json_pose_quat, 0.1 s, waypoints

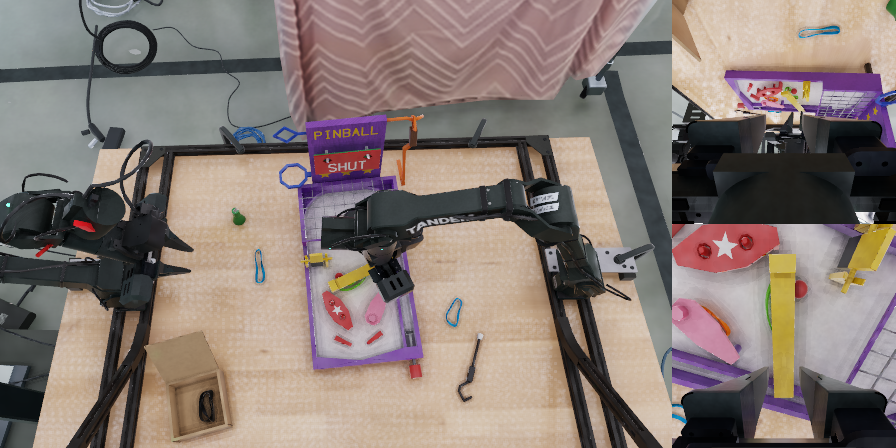R 36 -47 84, 9 1 -100, 91 41 9, 28. L 0 291 219, -1 -72 -69, 100 -1 -1, 35. Camera -312 22 997, 43 1 -90, -2 -100 -2
{"right": {"position": [0.036, -0.047, 0.084], "rotation": [0.035, 0.542, 0.839, 0.029], "gripper": 0.028}, "left": {"position": [0.000, 0.291, 0.219], "rotation": [0.273, 0.654, 0.647, -0.280], "gripper": 0.035}}

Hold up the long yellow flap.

{"right": {"position": [0.036, -0.047, 0.066], "rotation": [0.035, 0.547, 0.836, 0.032], "gripper": 0.034}, "left": {"position": [0.000, 0.291, 0.218], "rotation": [0.269, 0.654, 0.649, -0.282], "gripper": 0.034}}
